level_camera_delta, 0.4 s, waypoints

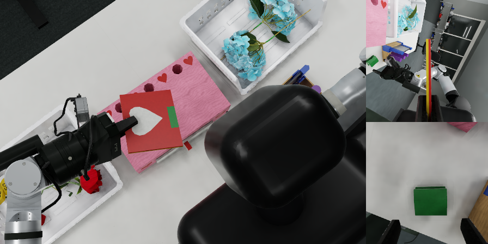R 223 1284 178, -14 99 4, 46 3 89, 80. L -111 946 178, 81 29 51, 9 -92 38, 5. Camera 1354, 0 98 19, 100 0 0

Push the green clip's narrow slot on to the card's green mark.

R496549502505500502499 L500500500500500500495
